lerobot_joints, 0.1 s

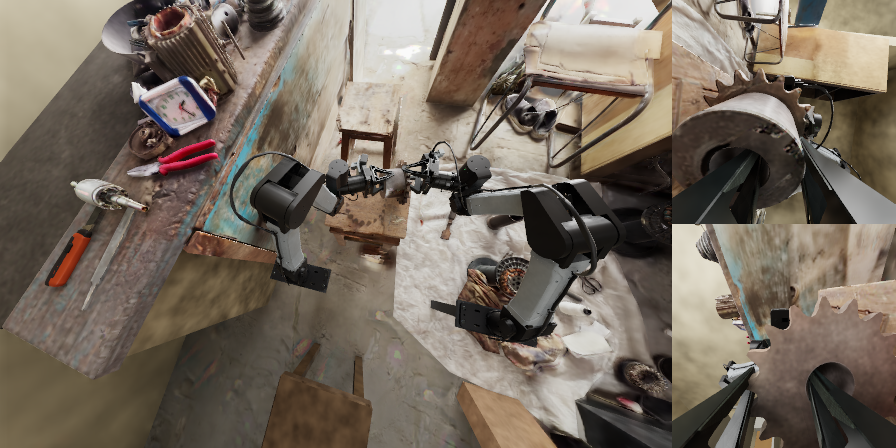R joints 24 131 64 67 -64 95, 387 25 120, 3 100 0, -10 0 -99, 56. L joints -16 115 36 70 49 -90, 370 73 111, 41 -91 -10, 14 -4 99, 38. Camera 19 104 683, 26 17 -95, 23 -97 -11
{"right_j1.pos": 23.8, "right_j2.pos": 131.1, "right_j3.pos": 63.6, "right_j4.pos": 66.6, "right_j5.pos": -64.3, "right_j6.pos": 95.2, "right_grip.pos": 57, "left_j1.pos": -15.9, "left_j2.pos": 114.6, "left_j3.pos": 36.5, "left_j4.pos": 69.6, "left_j5.pos": 49.1, "left_j6.pos": -89.6, "left_grip.pos": 39}

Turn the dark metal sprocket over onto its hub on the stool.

{"right_j1.pos": 23.3, "right_j2.pos": 135.4, "right_j3.pos": 63.8, "right_j4.pos": 78.4, "right_j5.pos": -66.8, "right_j6.pos": 98.0, "right_grip.pos": 16, "left_j1.pos": -17.5, "left_j2.pos": 117.4, "left_j3.pos": 35.1, "left_j4.pos": 75.7, "left_j5.pos": 46.7, "left_j6.pos": -86.3, "left_grip.pos": 0}
